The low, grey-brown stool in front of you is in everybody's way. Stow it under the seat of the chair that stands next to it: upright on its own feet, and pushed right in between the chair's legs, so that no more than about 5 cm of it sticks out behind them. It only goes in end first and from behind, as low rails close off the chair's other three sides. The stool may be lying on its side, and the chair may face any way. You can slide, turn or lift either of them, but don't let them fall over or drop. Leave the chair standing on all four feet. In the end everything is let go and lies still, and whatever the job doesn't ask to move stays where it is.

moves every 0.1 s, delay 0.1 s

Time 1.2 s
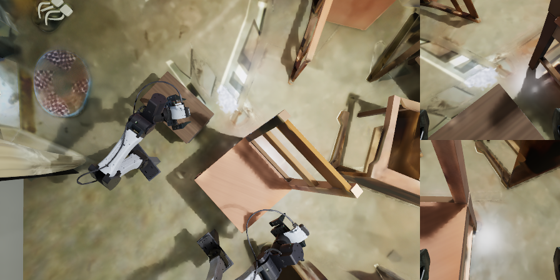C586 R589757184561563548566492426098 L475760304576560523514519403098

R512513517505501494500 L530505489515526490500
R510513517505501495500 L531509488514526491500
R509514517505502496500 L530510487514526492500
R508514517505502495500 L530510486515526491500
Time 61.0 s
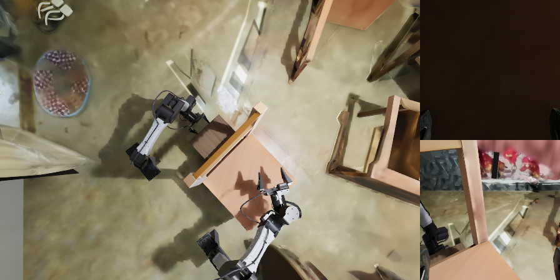C586 R568761237478508597598503521098 L490877300572538442568478570094

L499498498
L498498501
L498498501
L498498501
L498498501
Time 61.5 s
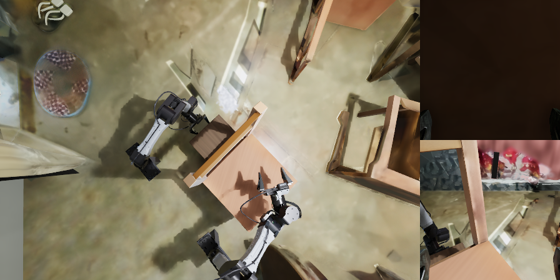C586 R568761237478508597598503521098 L490876299572537441568479570094

L499498501
L499499502
L499499502
L500499501
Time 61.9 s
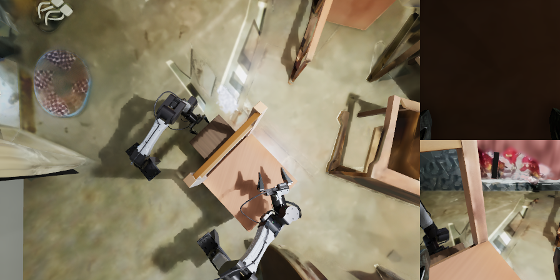C586 R568761237478508597598503521098 L490876299572537441568480570094

L500499501
hold
hold
L504500496501505498500
L507500492503509497500
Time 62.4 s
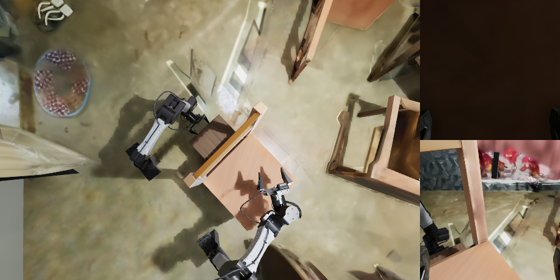C586 R568761237478508597598503521098 L490875299571536439569483571094

L512500491505509494500
L512502488504507493500
L510501483500506495500
L509500484498504495500
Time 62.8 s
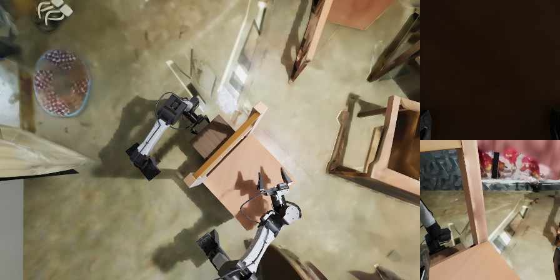C586 R568761237478508597598503521098 L492874298569535437571479567094

L511498481497504495500
L513496476496505494500
L515494472495506493500
L517492468493506492500
L519490464492507491500
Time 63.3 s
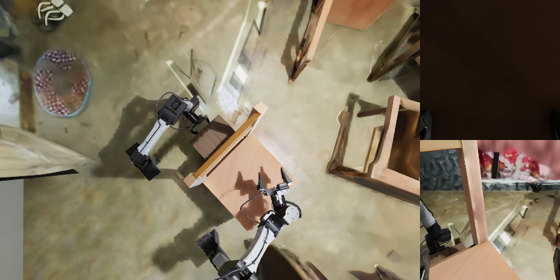C586 R568761237478508597598503521098 L492874298570534437571479567094

L521489460492507491500
L523489457493508490500
L524488453493509490500
L524486453492509490500
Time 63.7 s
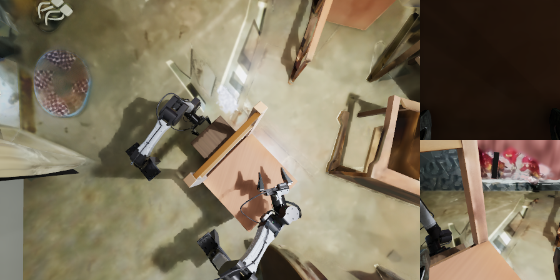C586 R568761237478508597598503521098 L495873295570530435571478567094

L500500500500500500500
L500500500500500500500
L498501503
L499502502
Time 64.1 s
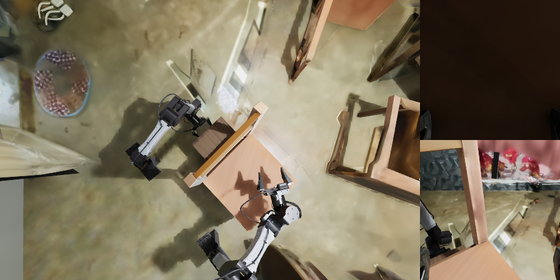C586 R568761237478508597598503521098 L495873294570529435571481568094

L501503503503501499500
L501504503503501498500
L501504502503501499500
L501504503503501499500
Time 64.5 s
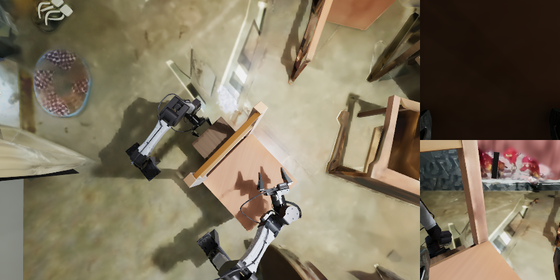C586 R568761237478508597598503521098 L495872294570528434571481568094

L501505502
L501505502
L499505500
L499504499
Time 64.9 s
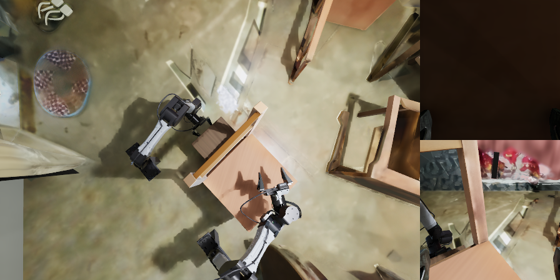C586 R568761237478508597598503521098 L495872295570529435571479567094

L499503499
hold
hold
hold
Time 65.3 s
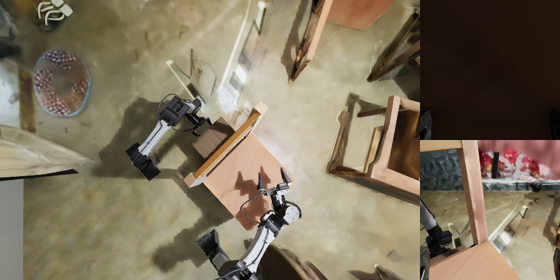C586 R568761237478508597598503521098 L495873295570529434572479567094

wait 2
L503508507503500501500
L507517513506500503500
L508518514507500503500
L506515511504499505500
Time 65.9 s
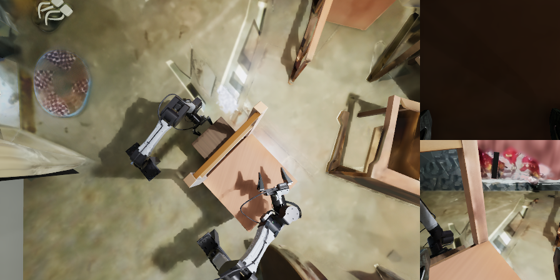C586 R568761237478508597598503521098 L497877298569533436572474565094

L506506501500500503500
L507500493498501502500
L509493485495503499500
L511489479493504497500
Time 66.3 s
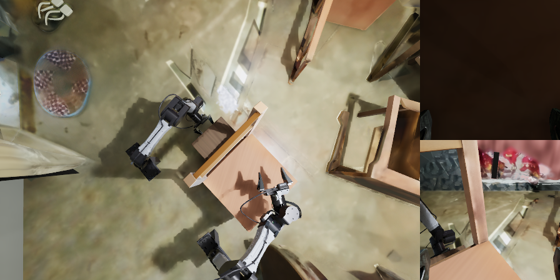C586 R568761237478508597598503521098 L498878299569535437572474564094

L513485474492505495500
L516483469491505493500
L520480462490507491500
L523476454488508490500
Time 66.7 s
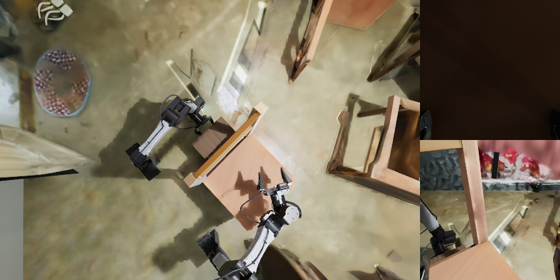C586 R568761237478508597598503521098 L499878297568534436573476564094

L527476449489509488500
L529475445490509488500
L528474442490509489500
L525471442490510492500
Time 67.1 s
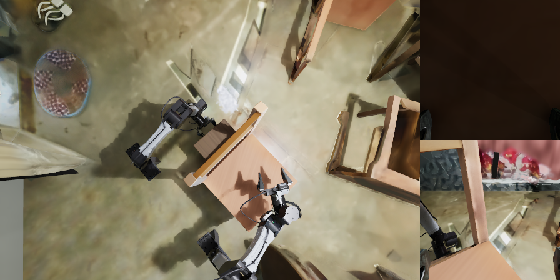C586 R568761237478508597598503521098 L502879294569531435572473564094

L531469439492512490500
L530464437488512495500
L527463440488513495500
L526461440487513497500
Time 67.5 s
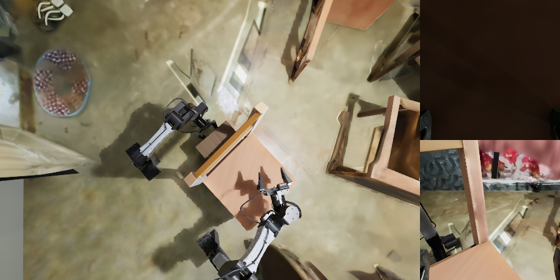C586 R568761237478508597598503521098 L506880289571530436571465562094

L523464443490513495500
L520466449492512493500
L519468449493512493500
L519467448493513493500
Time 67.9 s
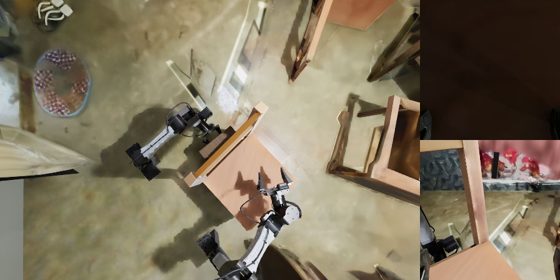C586 R568761237478508597598503521098 L510878283570530435571464560094

L520467445494514493500
L525463442495515490500
L525460443494516493500
L523461442493514495500
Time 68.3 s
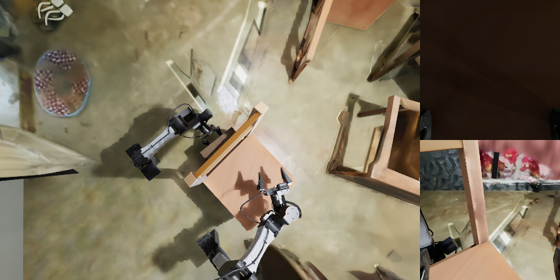C586 R568761237478508597598503521098 L512879279570530435571461558094

L520465448494514495500
L519468447495514494500
L521467445496515492500
L521467444497516492500
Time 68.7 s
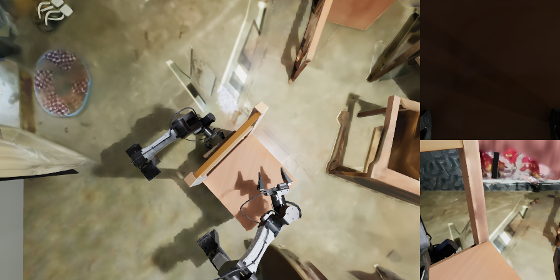C586 R568761237478508597598503521098 L516878274570531436571460558093

L519468446496516493500
L514469452496516493500
L514468451496516492500
L516468449497517491500
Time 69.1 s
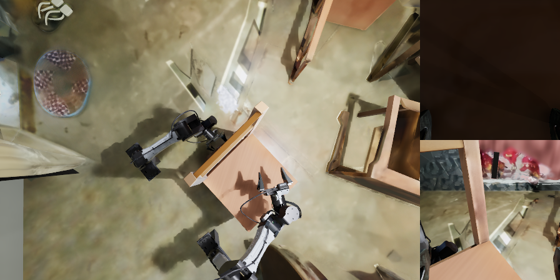C586 R568761237478508597598503521098 L518877272571532437571460559093

L518468447497517491500
L518469447497517491500
L517470447497517491500
L516470449497517491500
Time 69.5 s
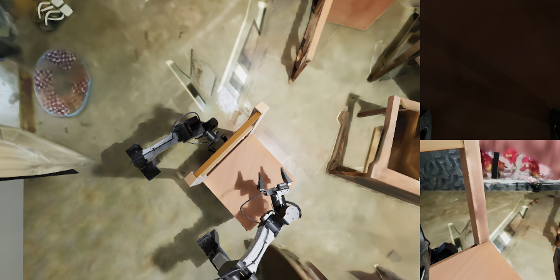C586 R568761237478508597598503521098 L519877270571532437570460559093

L515470450497517491500
L514470450497518491500
L513470452497518492500
L500500500500500500500
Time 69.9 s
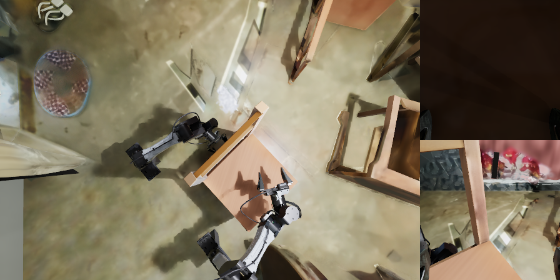C586 R568761237478508597598503521098 L519877270571532437570459558093

hold
L500499497
L500499496
L500499496
L501499495
L501498495
L501498495
L501498496
L500499496
L500499496
L500499496
L500499496
L500499497
L500499497
L500499497
L500499497
L500499497
L500499497
L492497507
L483495517
L475483528
L474468541503499495500
L478452549505498492500
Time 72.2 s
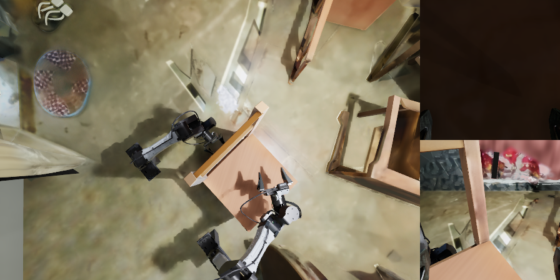C586 R568761237478508597598503521098 L510879271566535433575471559093

L484442550508499488500
L484441547509500487505
L482445546510500487505
L490461537511500487500
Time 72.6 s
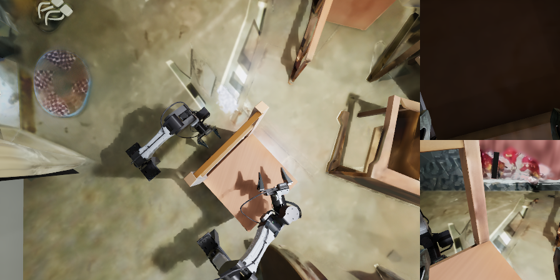C586 R568761237478508597598503521098 L501864282566533432575474560097

L501474530513500486500
L505482521510500490500
L504484516506499494500
L504485516504498496500
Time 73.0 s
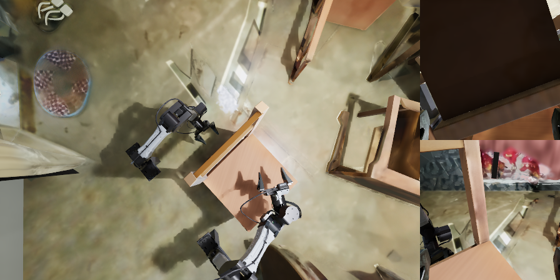C586 R568761237478508597598503521098 L501861285567532433574463556097

L505485517504497496500
L504486515503497497500
L502491511
L500497505
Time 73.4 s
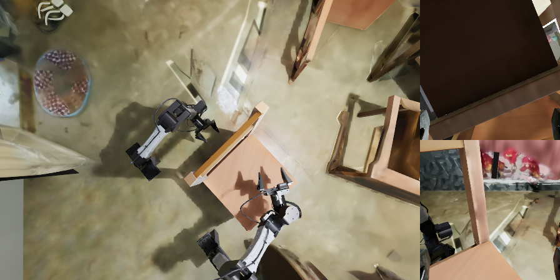C586 R568761237478508597598503521098 L502857289570532435571458556097

hold
hold
hold
hold
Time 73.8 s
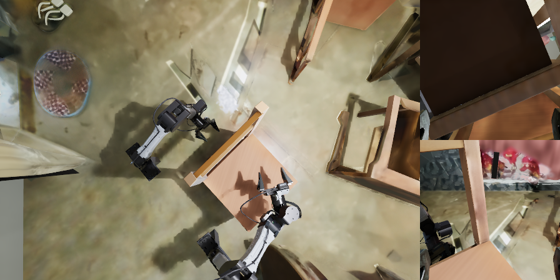C586 R568761237478508597598503521098 L502857289570532436571459557097

hold
hold
hold
hold
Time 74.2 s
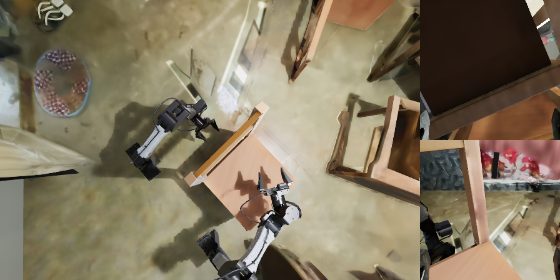C586 R568761237478508597598503521098 L502857289570532436571459557097

hold
L499501499
hold
hold
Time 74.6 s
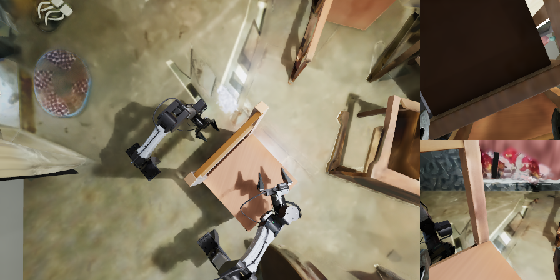C586 R568761237478508597598503521098 L502857289570532436571459557097

hold
hold
hold
hold
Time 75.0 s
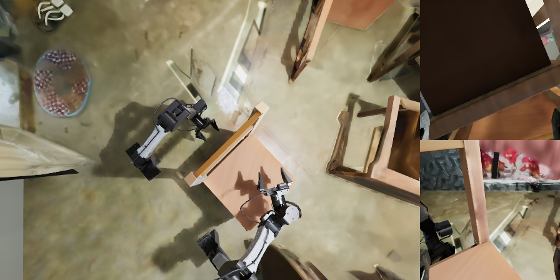C586 R568761237478508597598503521098 L502857289570532436571459557097

hold
hold
hold
hold
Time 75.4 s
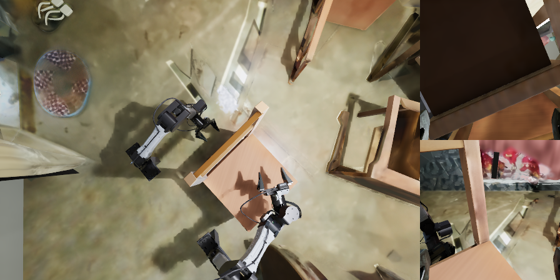C586 R568761237478508597598503521098 L502857289570532436571459557097

done
